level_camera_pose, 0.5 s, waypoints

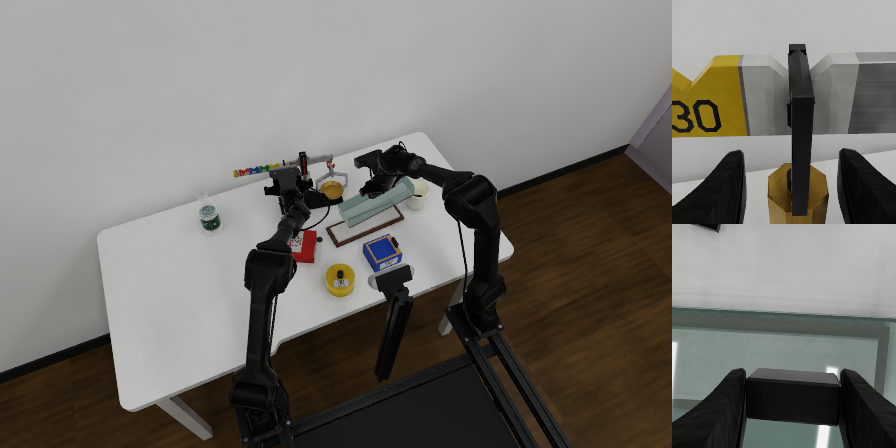R 125 1052 864, -10 96 25, 87 -3 48, 37. L -156 1029 923, -23 25 94, 97 0 23, 39. Camera 1181, 0 81 58, 100 0 0
R531763466490596525587497548037 L461757481477525594597500523039

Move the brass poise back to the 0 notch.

R532770464491598519589499545025 L462758476477526594597501523040
